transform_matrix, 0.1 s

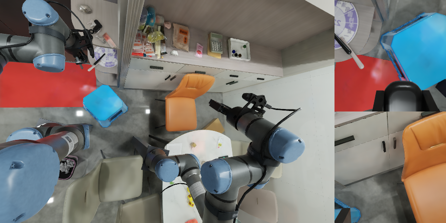R 374 -363 418, 48 1 -88, 0 -100 -1, 88. L 443 284 105, 9 -14 -99, -85 -52 -1, 33. Camera 175 28 878, 18 -33 -93, 28 -89 37
right matrix: 0.877 0.003 0.481 0.374 -0.001 -1.000 0.008 -0.363 0.481 -0.007 -0.877 0.418; gripper: 0.088
left matrix: 0.515 -0.852 0.094 0.443 -0.840 -0.523 -0.143 0.284 0.171 -0.005 -0.985 0.105; gripper: 0.033

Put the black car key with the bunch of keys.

left matrix: 0.516 -0.852 0.094 0.450 -0.839 -0.524 -0.143 0.288 0.171 -0.005 -0.985 0.106; gripper: 0.000
